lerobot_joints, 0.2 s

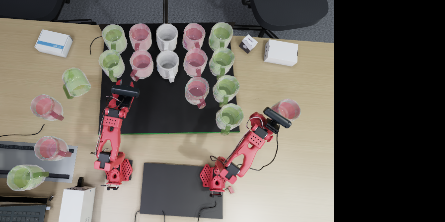R joints 33 -20 11 62 -102, 197 -333 145, 49 -33 -80, 71 69 15, 29. L joints 7 -16 10 38 92, 290 162 182, 84 -9 -53, -12 -99 -1, 35. Camera 2 0 919, 25 1 -97, 6 -100 0
{"right_j1.pos": 33.5, "right_j2.pos": -20.3, "right_j3.pos": 11.1, "right_j4.pos": 62.4, "right_j5.pos": -102.2, "right_grip.pos": 25, "left_j1.pos": 6.8, "left_j2.pos": -15.8, "left_j3.pos": 10.1, "left_j4.pos": 37.6, "left_j5.pos": 91.7, "left_grip.pos": 30}

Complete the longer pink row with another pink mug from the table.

{"right_j1.pos": 36.7, "right_j2.pos": -19.9, "right_j3.pos": 16.2, "right_j4.pos": 54.3, "right_j5.pos": -98.2, "right_grip.pos": 26, "left_j1.pos": 6.4, "left_j2.pos": -16.1, "left_j3.pos": 10.1, "left_j4.pos": 37.4, "left_j5.pos": 91.3, "left_grip.pos": 31}
